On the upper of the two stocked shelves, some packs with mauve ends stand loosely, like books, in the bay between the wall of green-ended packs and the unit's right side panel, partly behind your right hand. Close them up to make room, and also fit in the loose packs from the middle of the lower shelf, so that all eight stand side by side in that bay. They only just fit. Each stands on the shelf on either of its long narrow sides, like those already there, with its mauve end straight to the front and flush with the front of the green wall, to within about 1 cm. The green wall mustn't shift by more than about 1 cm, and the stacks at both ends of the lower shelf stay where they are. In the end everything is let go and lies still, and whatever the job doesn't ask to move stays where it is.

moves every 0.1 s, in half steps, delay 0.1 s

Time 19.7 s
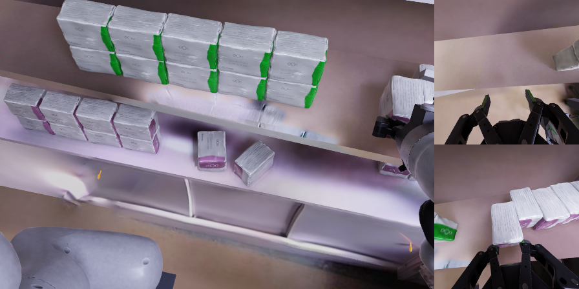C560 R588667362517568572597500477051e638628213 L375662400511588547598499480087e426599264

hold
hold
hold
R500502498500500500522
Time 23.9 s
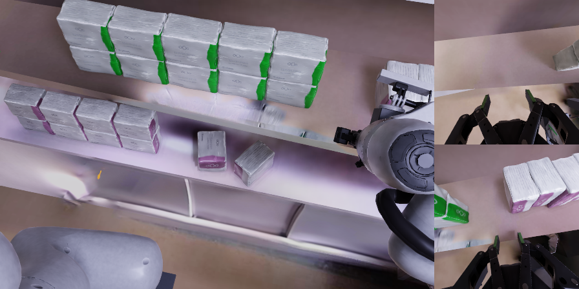C560 R569671353518582554595499470055e640615231 L375662400511588547598499480087e426599264

R432506490495510497521
R434508489496510499512
R434514489495512497500
R437520491495510497500
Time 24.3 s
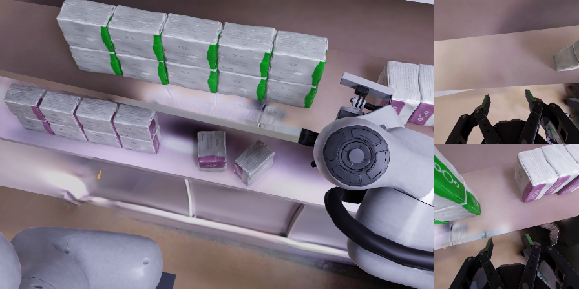C560 R555673351523583550593496463081e630604240 L375662400511588547598499480087e426599264

R439526492497510496500
R443534494498508498500
R445538493500508498500
R450546494499508496500
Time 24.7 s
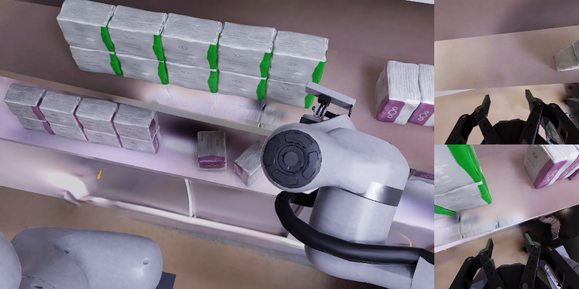C560 R543679350528584547590494458081e618597248 L375662400511588547598499480087e426599264

R452548494499508496500
R454552495499506496500
R458552497501504496500
R464556495503504495500
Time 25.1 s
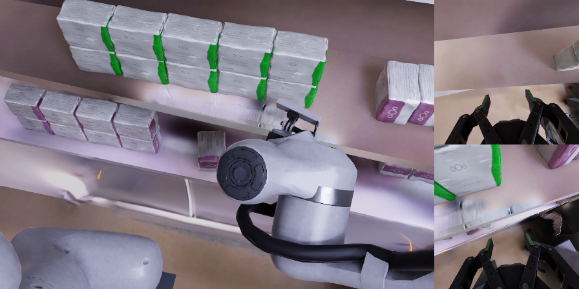C560 R533690349533583546588491453081e605593256 L375662400511588547598499480087e426599264

R467558499503504495500
R469562500503504495500
R470562502504506497500
R472562504504506497500
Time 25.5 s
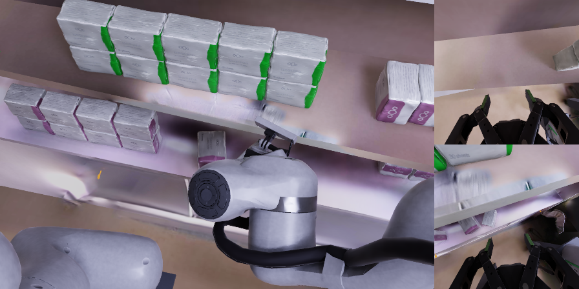C560 R526702348537581546586489451081e592591263 L375662400511588547598499480087e426599264

R473560506502506498500
R474560512504506497500
R473560516504506499500
R474560522504508501500
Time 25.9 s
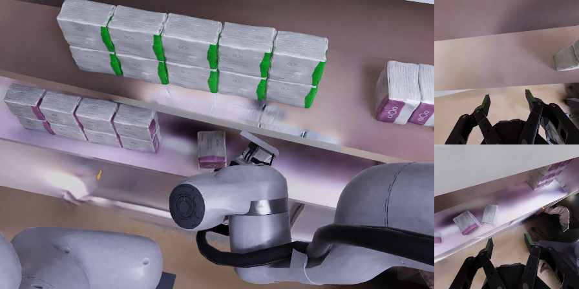C560 R521715350540579546584489447081e579593271 L375662400511588547598499480087e426599264

R475558526502510502500
R478556533502512502500
R477556536505512503500
R478552541505512503500
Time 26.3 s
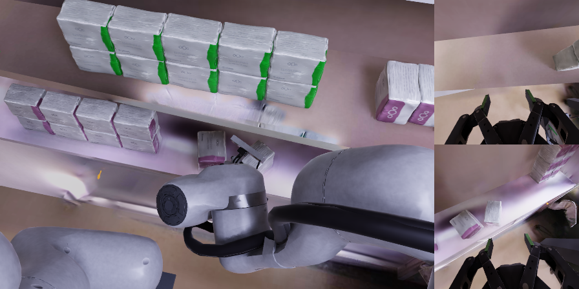C560 R516727355542579545580491440081e567597280 L375662400511588547598499480087e426599264

R480548543505512503500
R487528527503508504500
R491522524501506504500
R493518524501508504500
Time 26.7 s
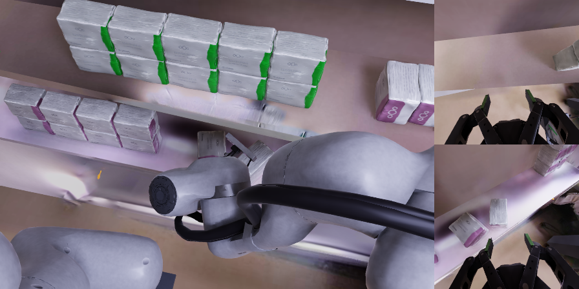C560 R513736362544578544575495434081e558603287 L375662400511588547598499480087e426599264

R492524530501510504500
R490522521501506504500
R492512512501504504500
R497508513502506502500
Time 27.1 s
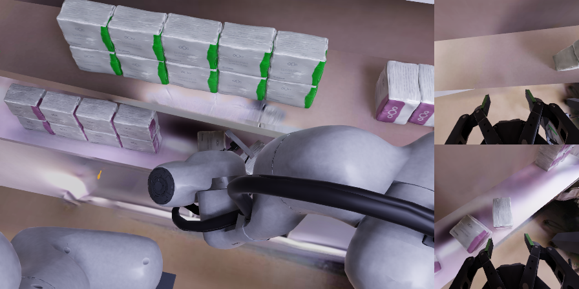C560 R511740367544579543572498431081e554606291 L375662400511588547598499480087e426599264

R497512515
R497512513500504502500
R496508511
R499506513500504502500
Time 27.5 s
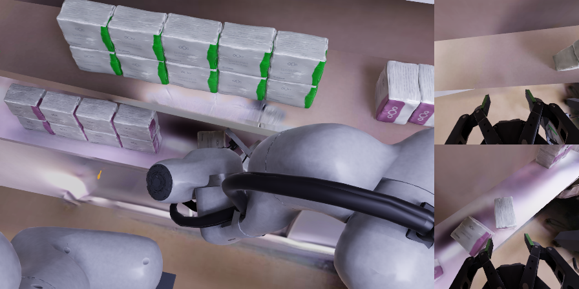C560 R511742370544579542570500428081e553607293 L375662400511588547598499480087e426599264

R498510511
R497506507
hold
hold
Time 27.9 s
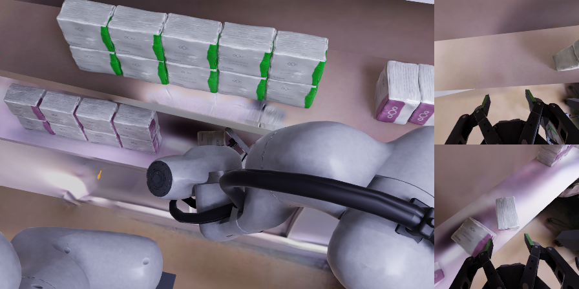C560 R510743371544579542569500428081e552609294 L375662400511588547598499480087e426599264

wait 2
R516504509498502502500
R528508519
R536514523
R531514522
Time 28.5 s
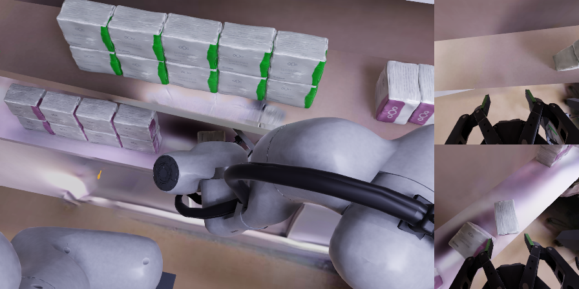C560 R514744374544580541568500427081e553609295 L375662400511588547598499480087e426599264

R519518514
R513520516
R511524512
R509524512
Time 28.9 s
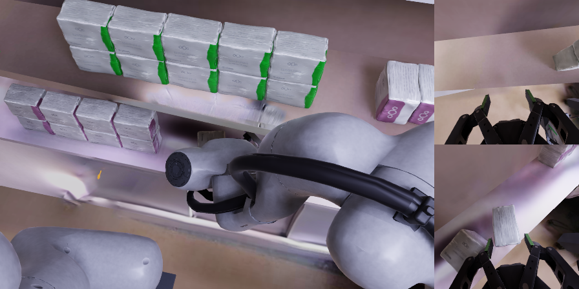C560 R519747377544580541568500427081e553609297 L375662400511588547598499480087e426599264

R504516509498500500460
R501508506498500500460
R498500502500500500460
R500500500500500500460
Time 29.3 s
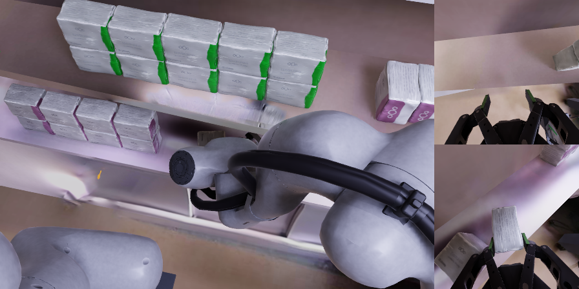C560 R520750378544580540568500427063e552611298 L375662400511588547598499480087e426599264

R500500500500500500460
R500500500500500500460
R500500500500500500460
R500500500500500500460
